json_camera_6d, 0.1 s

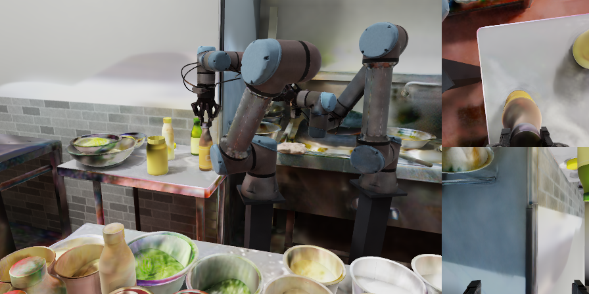R 229 -249 1439, -71 -22 67, -71 19 -68, 87. L -65 -102 1316, -2 96 29, -91 -14 40, 32. Camera 539, 1 -96 -29
{"right": {"position": [0.229, -0.249, 1.439], "rotation": [-0.018, 0.958, 0.288, -0.705, 0.192, -0.683], "gripper": 0.087}, "left": {"position": [-0.065, -0.102, 1.316], "rotation": [-0.420, 0.258, -0.870, -0.907, -0.141, 0.396], "gripper": 0.032}}

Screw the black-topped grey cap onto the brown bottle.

{"right": {"position": [0.229, -0.249, 1.439], "rotation": [-0.018, 0.958, 0.287, -0.705, 0.192, -0.683], "gripper": 0.088}, "left": {"position": [-0.065, -0.099, 1.317], "rotation": [-0.669, 0.205, -0.714, -0.743, -0.210, 0.636], "gripper": 0.001}}
